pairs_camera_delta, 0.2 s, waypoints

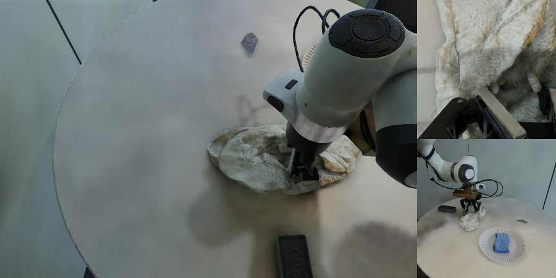R 167 46 638, 1 46 89, 2 89 -46, 54. Camera 616, 0 -45 -89

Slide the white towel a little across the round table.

position x=+39 y=-7 z=+0 rotation rx=+0.1 ry=+0.1 rz=+0.6
